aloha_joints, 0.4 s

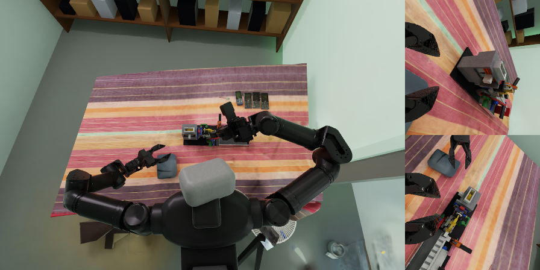R joints 89 -120 -97 -126 -146 42 -51, 379 -64 320, 29 42 -86, 49 -84 -25, 32. L joints 102 106 38 -98 55 -35 -5, 353 225 85, 48 -73 -49, -83 -56 1, 57. Camera 66 0 1286, 30 0 -96, -5 -100 -2
[1.788, 1.857, 0.661, -1.715, 0.965, -0.617, -0.094, 0.62, 1.547, -2.096, -1.685, -2.207, -2.557, 0.731, -0.890, 0.34]

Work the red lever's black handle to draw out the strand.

[1.788, 1.857, 0.661, -1.715, 0.965, -0.617, -0.094, 0.63, 1.590, -2.024, -1.670, -2.284, -2.560, 0.635, -0.919, 0.35]
